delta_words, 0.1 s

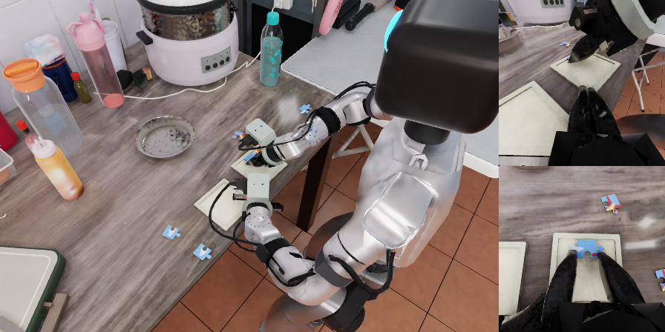R 15 720 614, -48 76 44, 68 0 73, 28. L 23 729 527, 4 36 93, 100 0 -4, 0. Camera 741, 0 78 63, 100 0 0

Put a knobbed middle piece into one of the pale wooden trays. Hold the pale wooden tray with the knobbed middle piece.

R right 0 tipaway 0 close 7 L right 2 down 4 near 1 tipnear 1 tipright 1 open 1
